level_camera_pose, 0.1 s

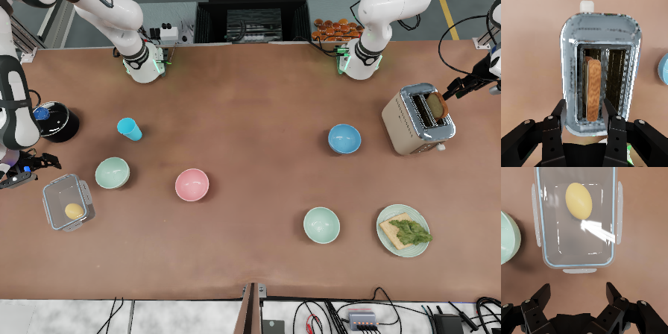R -808 918 299, -2 100 3, -89 0 -46, 89. L 705 782 532, -11 99 -1, -98 -11 -19, 50. Camera 1038, -2 95 32, 100 2 0
R298730325498600503411500454089 L676696383489599499402489481050

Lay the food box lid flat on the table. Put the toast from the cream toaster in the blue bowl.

R299729324500600500412500453089 L677696384491600498402491483050
